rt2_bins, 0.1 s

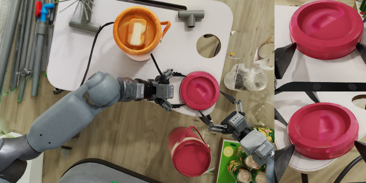R 442 -138 271, 39 76 -51, 89 -46 0, 94. L 449 -49 269, 27 -82 -50, -95 -31 0, 91. Camera 438 77 1114, -6 3 -100, 34 -94 -5

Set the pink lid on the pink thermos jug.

0 125 127 135 128 128 128 44 125 128 136 128 128 128 43
